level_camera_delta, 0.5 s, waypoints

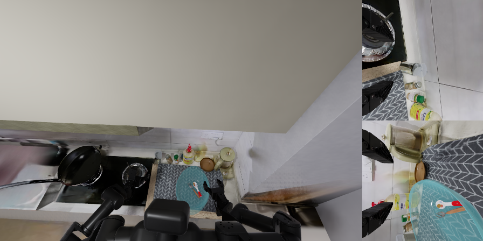R 260 1189 435, -12 57 81, -99 0 -14, 85. L -261 1200 514, 19 57 80, 97 0 -23, 86. Camera 1411, 2 76 65, 100 -3 0

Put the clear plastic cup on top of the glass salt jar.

R499500500499500500501 L466492440500498500501
